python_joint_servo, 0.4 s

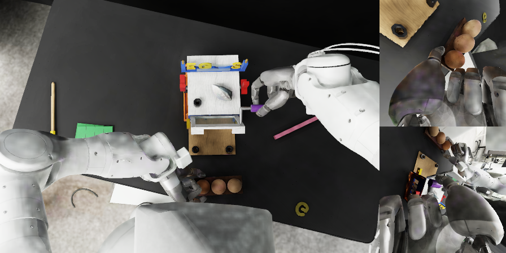R joints 126 -18 -61 75 -40 27 10, 449 -84 222, -59 15 -80, -81 -21 55, 16, tips -43 -82 195, -41 -106 195, -24 -78 96, -5 -82 91, 16 -87 80. L joints 63 -34 -18 87 98 -46 -27, 221 -2 46, 24 -82 -52, -96 -28 1, 52, tips -50 65 199, -49 128 200, -25 77 99, -5 79 94, 14 83 85. Camera 245 48 1012, 15 4 -99, 24 -97 0
right.servo_j([2.195, -0.309, -1.061, 1.317, -0.691, 0.471, 0.176])
right.gripper.move(0.016)
right.move_thumb(-0.043, -0.082, 0.195)
right.move_index(-0.041, -0.106, 0.195)
right.move_middle(-0.024, -0.078, 0.096)
right.move_ring(-0.005, -0.082, 0.091)
right.move_little(0.016, -0.087, 0.080)
left.servo_j([1.102, -0.596, -0.307, 1.526, 1.718, -0.802, -0.476])
left.gripper.move(0.052)
left.move_thumb(-0.050, 0.065, 0.199)
left.move_index(-0.049, 0.128, 0.200)
left.move_middle(-0.025, 0.077, 0.099)
left.move_ring(-0.005, 0.079, 0.094)
left.move_little(0.014, 0.083, 0.085)

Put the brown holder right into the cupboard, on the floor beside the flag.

right.gripper.move(0.000)
left.servo_j([1.167, -0.640, -0.332, 1.616, 1.791, -0.807, -0.424])
left.gripper.move(0.030)
